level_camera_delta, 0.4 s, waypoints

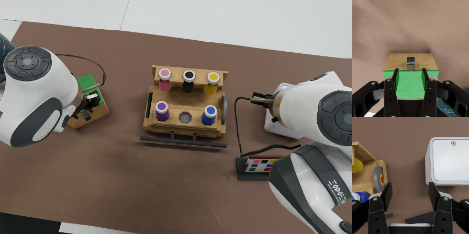R 270 539 300, 15 83 54, 96 0 -27, 59. L -280 631 311, -12 97 22, -88 -1 -47, 45. Camera 777, 1 91 42, 100 -1 0

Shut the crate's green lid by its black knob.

R500500500500500500501 L499497497501500500499
